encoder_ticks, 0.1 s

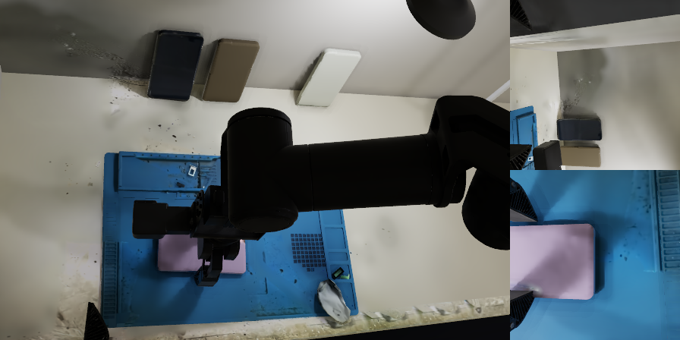R joints -82 -9 112 -87 -78 69 1, 357 -19 9, -1 -5 -100, 99 -10 -1, 71. L joints 71 9 6 -148 8 -3 -4, 272 224 238, 96 -14 -23, -14 -99 0, 108. Camera 160 199 846, 36 -35 -87, -13 -94 32
1118,1944,3317,1053,1164,2828,2055,71,2859,2151,2120,360,2138,2010,2002,108

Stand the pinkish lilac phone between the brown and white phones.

1102,1934,3303,1032,1142,2844,2044,31,2859,2151,2120,360,2138,2010,2002,108
